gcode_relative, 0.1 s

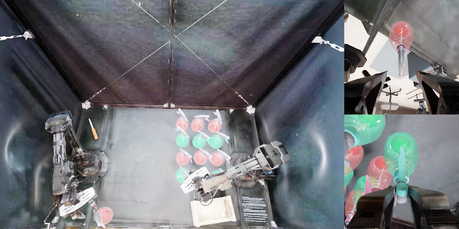R -68 -102 198, 31 24 -92, -61 79 0, 10. L -247 356 231, -34 -24 -91, 59 -81 0, 51. Camera -229 8 1245, 44 -2 -90, 2 -100 3

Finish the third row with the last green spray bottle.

T1 G91 G1 X0.0 Y0.0 Z0.0 A0.0 B0.0 C0.0 S0.0
T2 G91 G1 X0.0 Y0.0 Z0.0 A0.0 B0.0 C0.0 S52.1
